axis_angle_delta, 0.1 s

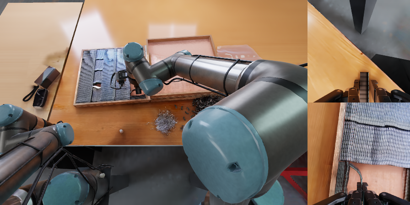R 466 115 54, 8 5 -99, 98 16 9, 3. L 226 503 13, -1 0 -100, -67 74 0, 25. Camera 48 24 787, 42 1 -91, -1 -100 -2

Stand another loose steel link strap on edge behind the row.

right position: 0.3 -0.2 -0.2; rotation: -0.33 0.59 -0.73 3.4; gripper: 0.0
